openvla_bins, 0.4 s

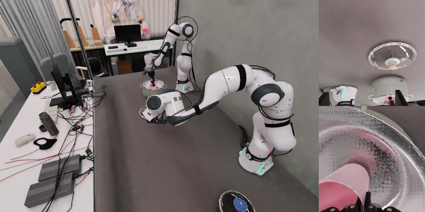R -65 -241 1705, 16 84 52, 7 -54 84, 6. L 2 33 1034, 7 13 99, -100 -5 8, 88. Camera 950, 0 -79 -61

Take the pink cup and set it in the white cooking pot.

128 129 129 129 127 128 1 128 128 128 128 128 128 254
